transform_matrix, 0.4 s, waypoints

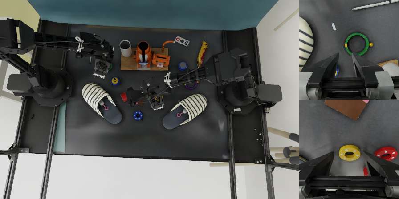R -27 -67 13, 7 -26 -96, 97 26 0, 61. L 99 207 69, 5 25 -97, 98 -21 0, 26. Camera -269 -23 943, 23 0 -97, 4 -100 1
right matrix: -0.252 0.966 0.066 -0.027 0.929 0.260 -0.262 -0.067 -0.270 -0.005 -0.963 0.013; gripper: 0.061
left matrix: 0.205 0.978 0.050 0.099 0.946 -0.211 0.246 0.207 0.251 -0.003 -0.968 0.069; gripper: 0.026

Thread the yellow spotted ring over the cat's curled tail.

right matrix: -0.249 0.966 0.074 -0.027 0.930 0.260 -0.258 -0.068 -0.268 0.005 -0.963 0.012; gripper: 0.031
left matrix: 0.206 0.977 0.050 0.099 0.946 -0.212 0.245 0.207 0.250 -0.003 -0.968 0.070
